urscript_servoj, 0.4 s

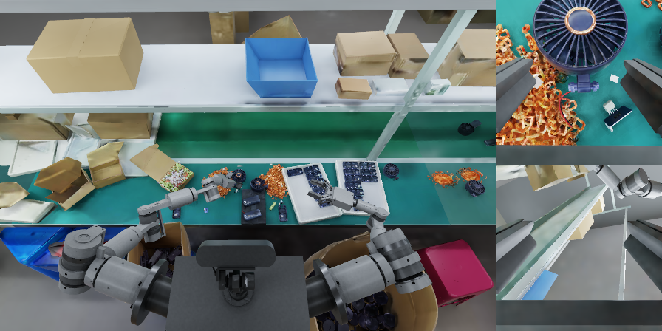R joints 101 -72 -64 -48 116 90 86, 470 -317 269, 36 93 8, -90 32 30, 73. L joints 40 94 -26 -41 -27 39 -39, 637 62 42, 48 -31 -82, -54 -84 0, 73. Camera -162 -30 1439, 54 1 -84, 0 -100 -1
servoj([1.7549, -1.2613, -1.1253, -0.8345, 2.0260, 1.5764, 1.5039]) # right
rq_move(2) # right
servoj([0.6914, 1.6325, -0.4515, -0.7096, -0.4669, 0.6774, -0.6736]) # left
rq_move(5) # left

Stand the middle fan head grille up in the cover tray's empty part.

rq_move(1) # right
servoj([0.6591, 1.6907, -0.4350, -0.5532, -0.5361, 0.5876, -0.6034]) # left
rq_move(1) # left
